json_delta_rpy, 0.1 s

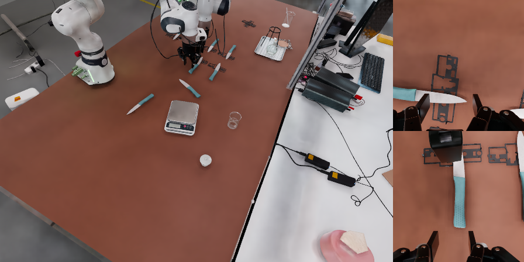R 394 -219 67, -3 15 -99, 100 1 -3, 47. L 384 -51 37, 1 -5 -100, -15 99 -5, 66. Camera 866 -1163 848, -21 55 -81, 88 46 8

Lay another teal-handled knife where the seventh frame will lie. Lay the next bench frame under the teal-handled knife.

{"right": {"position": {"x": -3.7, "y": -13.8, "z": -1.0}, "rotation": {"roll": -0.6, "pitch": 0.2, "yaw": -0.4}, "grip": 0.51}, "left": {"position": {"x": 2.7, "y": 14.1, "z": 0.6}, "rotation": {"roll": 0.1, "pitch": 0.1, "yaw": 3.8}, "grip": 0.74}}
